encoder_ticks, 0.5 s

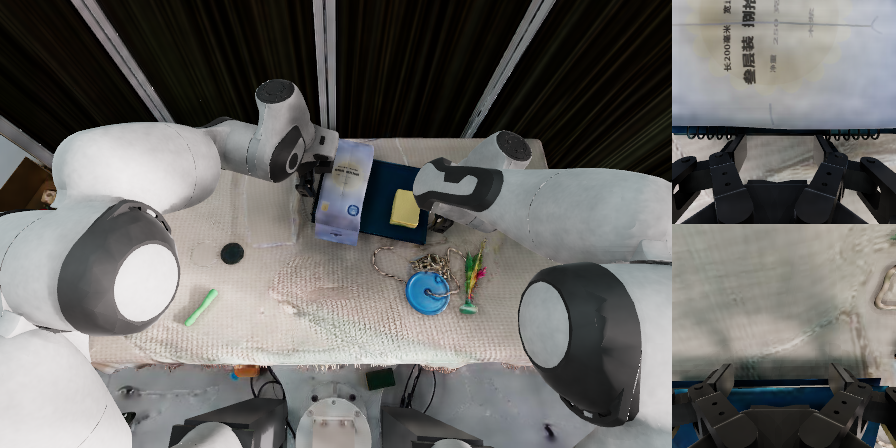R joints -4 31 5 -121 17 153 37, 586 -226 29, 5 18 -98, -99 14 -2, 85. L joints 11 40 -26 -104 11 142 35, 637 86 56, 0 -16 -99, -99 12 -2, 60. Camera 185 6 879, 38 2 -93, 6 -100 1
1998,2399,2101,675,2246,3787,2472,85,2178,2504,1755,864,2179,3664,2444,60

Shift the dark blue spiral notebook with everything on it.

2044,2371,2109,665,2244,3766,2519,85,2213,2467,1717,810,2142,3666,2452,60
